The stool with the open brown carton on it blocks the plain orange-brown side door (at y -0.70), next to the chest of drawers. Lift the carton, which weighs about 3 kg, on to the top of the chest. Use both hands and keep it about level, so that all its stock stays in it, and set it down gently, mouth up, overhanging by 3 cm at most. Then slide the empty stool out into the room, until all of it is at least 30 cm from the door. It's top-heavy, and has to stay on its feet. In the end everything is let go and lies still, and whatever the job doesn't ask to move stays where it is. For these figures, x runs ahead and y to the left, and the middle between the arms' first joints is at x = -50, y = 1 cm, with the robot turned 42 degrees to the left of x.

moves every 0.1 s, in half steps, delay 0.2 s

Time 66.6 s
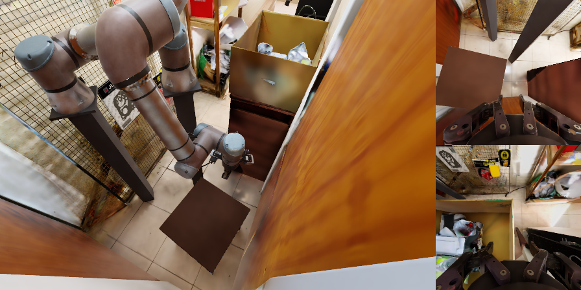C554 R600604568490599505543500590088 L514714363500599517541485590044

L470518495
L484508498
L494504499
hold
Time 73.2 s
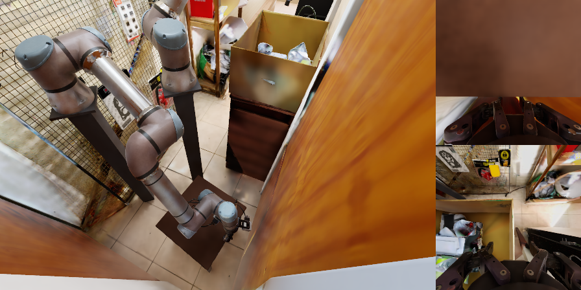C554 R600604568490599505543500590088 L523781305514599490558500582044

L453502521514500520500
L453502521511500513500
L453500521507500509500
L453500521503500506500
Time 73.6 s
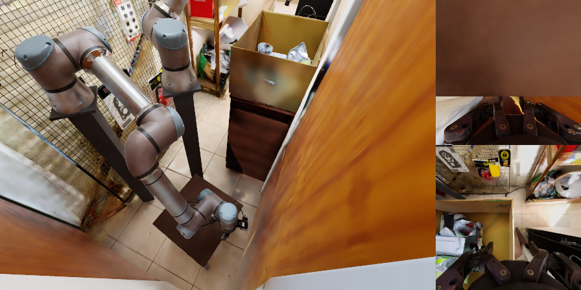C554 R600604568490599505543500590088 L518781307506600496558500581044

L453500521
L453500521
L451500521
L451500521
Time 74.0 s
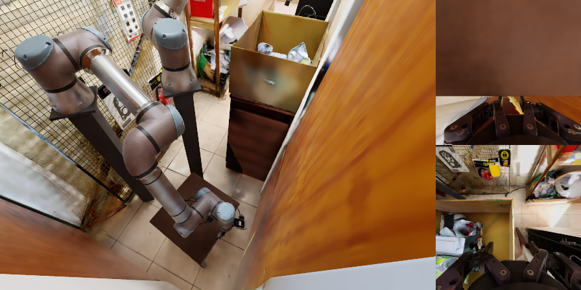C554 R600604568490599505543500590088 L512781310503600498558500581044

L453500521
L455500521
L455500521
L455500521
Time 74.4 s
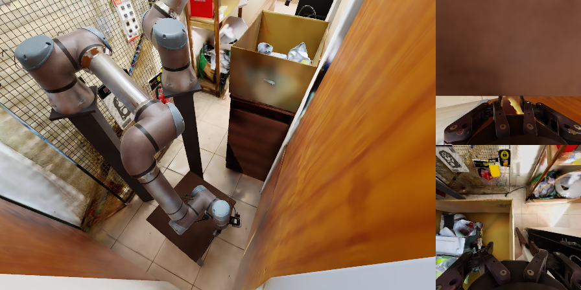C554 R600604568490599505543500590088 L507781312503600498558500581044

L453500521
L453500521
L451500521
L451500521
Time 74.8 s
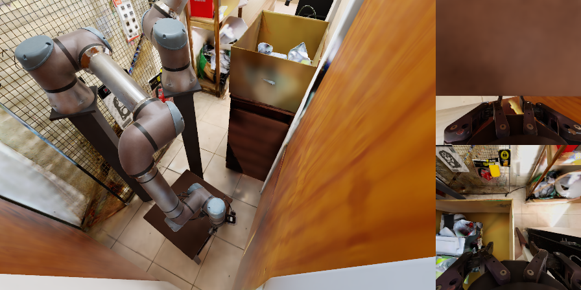C554 R600604568490599505543500590088 L502781315503600498558500581044

L456500519
L455500521
L455500521
L455500521
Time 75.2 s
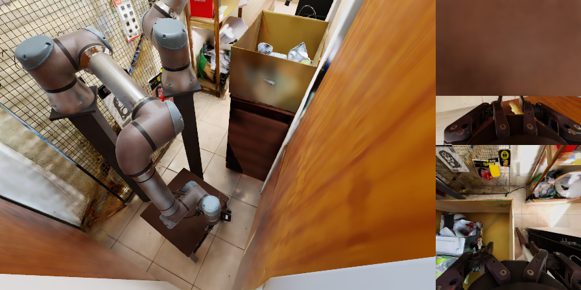C554 R600604568490599505543500590088 L496781317503600498558500581044

L453500521
L453500521
L453500521
L453500523
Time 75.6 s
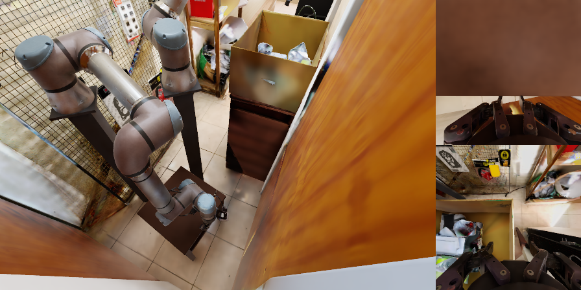C554 R600604568490599505543500590088 L491781320503600498558500581044

L455500521
L455500521
L455500521
L453500521
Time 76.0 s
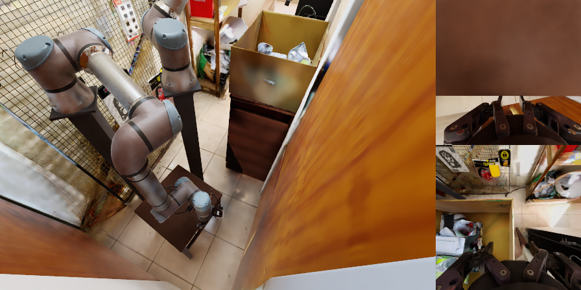C554 R600604568490599505543500590088 L485780322503600498558500581044

L453500521
L453500521
L453500521
L453500521
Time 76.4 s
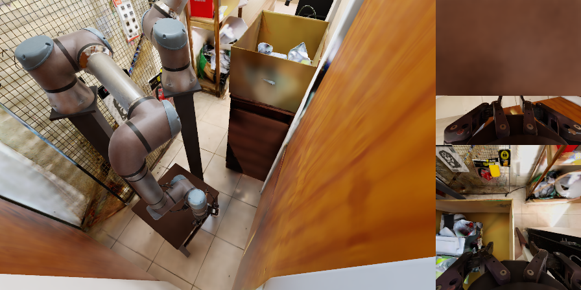C554 R600604568490599505543500590088 L480780325503600498558500581044

L455500521
L455500521
L455500521
L455500521
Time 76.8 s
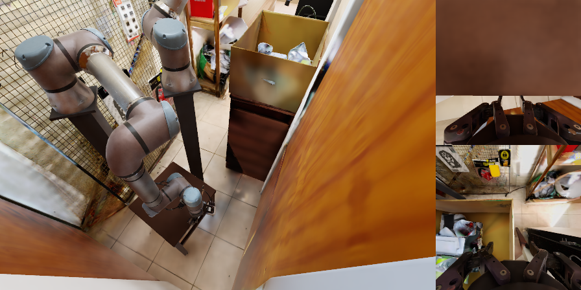C554 R600604568490599505543500590088 L475780327503600498558500581044

L453500521
L453502523
L453502523
L453500523
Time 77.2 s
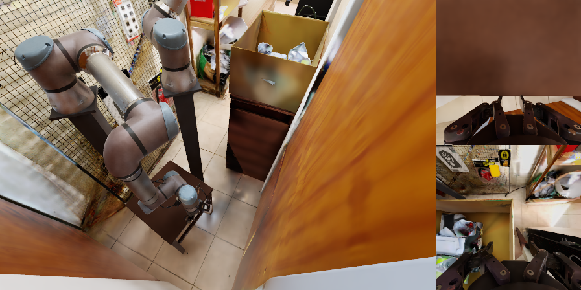C554 R600604568490599505543500590088 L470780329503600498558500581044

L455502521
L472488513
L491474505
L502430500502500500540
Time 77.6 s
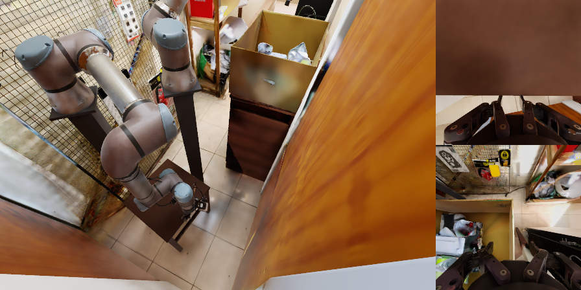C554 R600604568490599505543500590088 L465780331503600498558500581044

L511390493500500500540
L507352495500500500540
L500330500500500500540
L498362502500498498532
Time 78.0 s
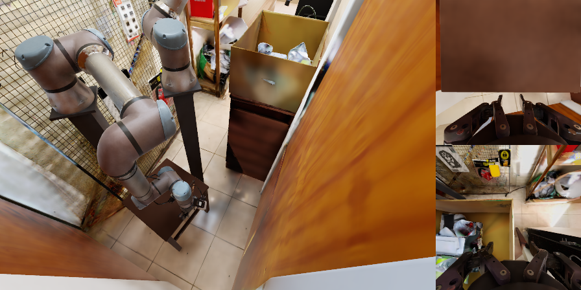C554 R600604568490599505543500590088 L465771331502600498558500581056

L498402502500500498517
L498444502
L500472500
L500486498
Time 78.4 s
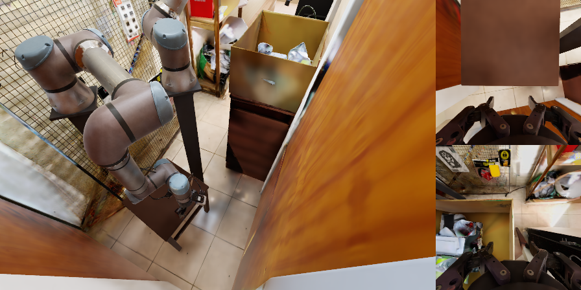C554 R600604568490599505543500590088 L464756332503600498558500582087

L502492498
L502496498
hold
hold
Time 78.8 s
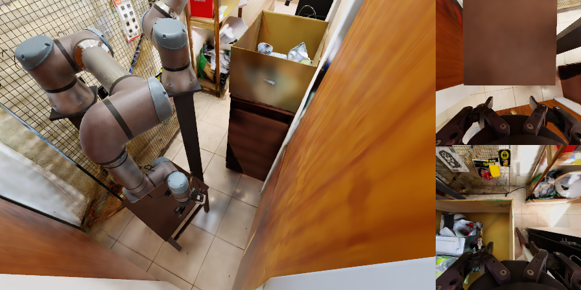C554 R600604568490599505543500590088 L464754332503600498558500581088

hold
hold
hold
hold
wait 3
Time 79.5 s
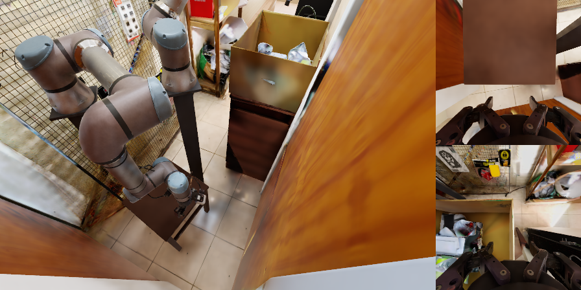C554 R600604568490599505543500590088 L465754331503600498558499581088

L498502502
hold
hold
hold
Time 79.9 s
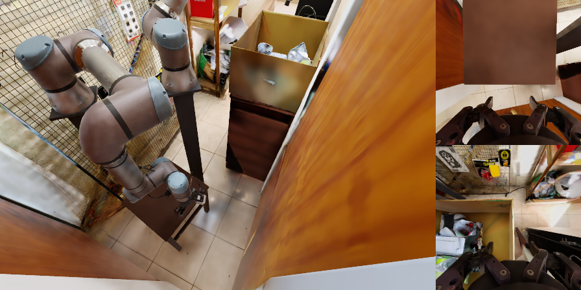C554 R600604568490599505543500590088 L465754332503600498558499581088

hold
hold
hold
hold
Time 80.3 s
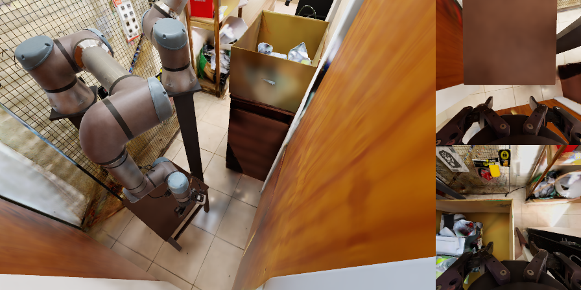C554 R600604568490599505543500590088 L464754332503600498558499581088

done
